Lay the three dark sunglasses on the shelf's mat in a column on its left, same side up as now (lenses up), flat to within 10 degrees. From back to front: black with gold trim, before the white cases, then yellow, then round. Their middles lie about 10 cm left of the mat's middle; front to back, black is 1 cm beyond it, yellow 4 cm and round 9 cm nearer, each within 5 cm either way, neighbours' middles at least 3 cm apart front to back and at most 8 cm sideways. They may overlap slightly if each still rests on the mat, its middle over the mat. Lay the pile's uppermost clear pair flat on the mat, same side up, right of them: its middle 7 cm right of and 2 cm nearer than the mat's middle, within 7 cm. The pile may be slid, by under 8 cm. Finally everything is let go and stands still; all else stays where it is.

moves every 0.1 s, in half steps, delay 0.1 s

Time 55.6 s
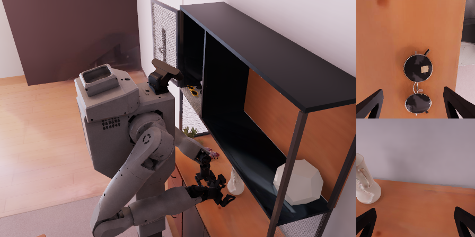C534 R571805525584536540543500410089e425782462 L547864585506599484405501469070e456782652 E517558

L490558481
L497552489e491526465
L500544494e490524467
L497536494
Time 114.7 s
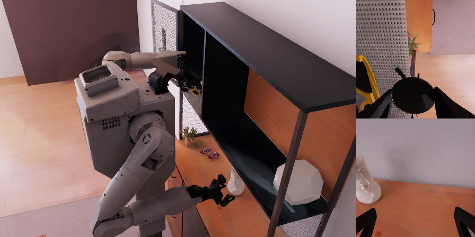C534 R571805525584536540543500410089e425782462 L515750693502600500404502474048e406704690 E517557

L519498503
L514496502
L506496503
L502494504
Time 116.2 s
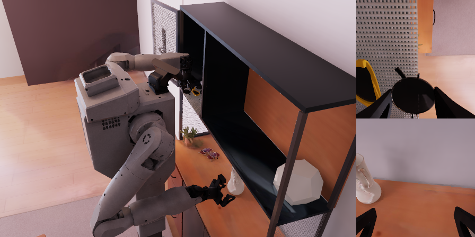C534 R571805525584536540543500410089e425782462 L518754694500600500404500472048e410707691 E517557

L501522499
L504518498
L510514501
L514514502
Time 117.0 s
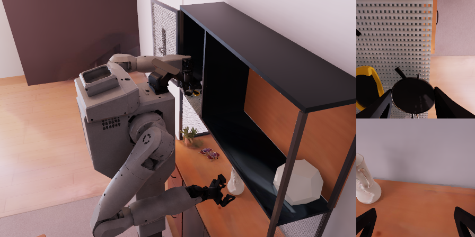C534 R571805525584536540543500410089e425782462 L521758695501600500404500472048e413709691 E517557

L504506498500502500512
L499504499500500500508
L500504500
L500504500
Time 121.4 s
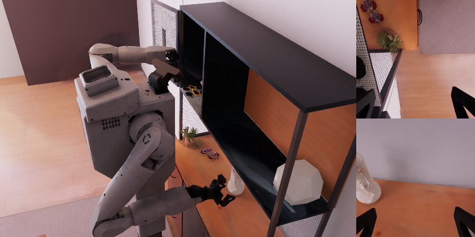C534 R571805525584536540543500410089e425782462 L496741687500600500404500472089e388688682 E517557

hold
hold
hold
hold
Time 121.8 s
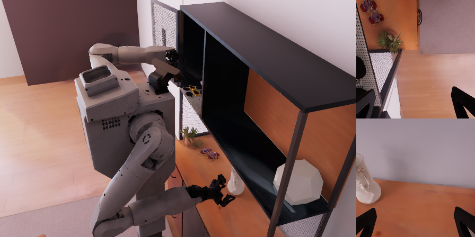C534 R571805525584536540543500410089e425782462 L496741687500600500404500472089e388688682 E517557

hold
hold
hold
hold
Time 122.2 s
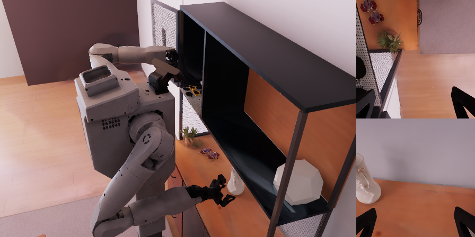C534 R571805525584536540543500410089e425782462 L496741687500600500404500472089e388688682 E517557

done
